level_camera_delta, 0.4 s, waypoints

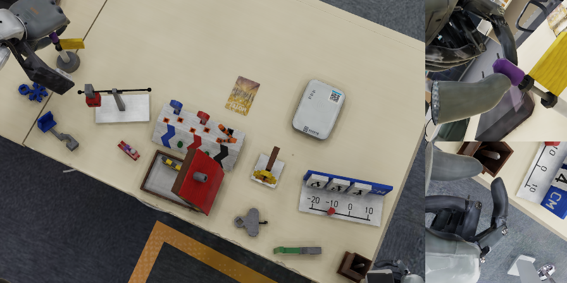R 309 1119 67, -63 65 43, 42 -18 89, 13, tips -38 153 33, -10 163 83, -19 121 31, -40 123 35, -59 115 34. L -333 1095 547, -23 94 24, -72 0 -69, 15, tips 45 -121 82, 40 -144 117, 16 -111 61, -1 -116 67, -23 -112 66. Camera 1228, 0 96 28, 100 0 0

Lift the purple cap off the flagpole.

R500500501499500501502t501500500i500499500 L500491500499500500487
